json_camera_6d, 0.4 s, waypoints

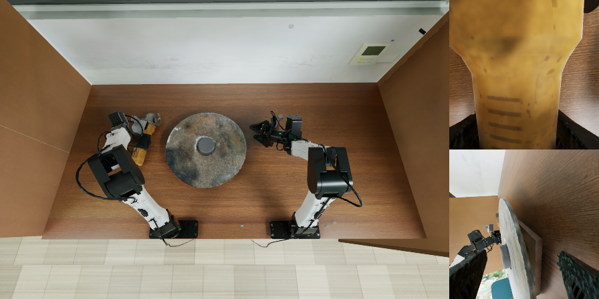R 139 -81 909, -84 -23 50, 34 49 80, 77. L -400 -40 959, -2 6 100, 99 16 1, 61. Camera 897, -1 -37 -93
{"right": {"position": [0.139, -0.081, 0.909], "rotation": [0.425, -0.842, 0.333, 0.345, 0.490, 0.800], "gripper": 0.077}, "left": {"position": [-0.400, -0.040, 0.959], "rotation": [0.163, -0.984, 0.067, 0.986, 0.165, 0.014], "gripper": 0.061}}

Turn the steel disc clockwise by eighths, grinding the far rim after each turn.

{"right": {"position": [0.139, -0.081, 0.908], "rotation": [0.421, -0.845, 0.330, 0.347, 0.487, 0.802], "gripper": 0.078}, "left": {"position": [-0.415, -0.035, 0.959], "rotation": [0.141, -0.988, 0.063, 0.985, 0.146, 0.091], "gripper": 0.020}}
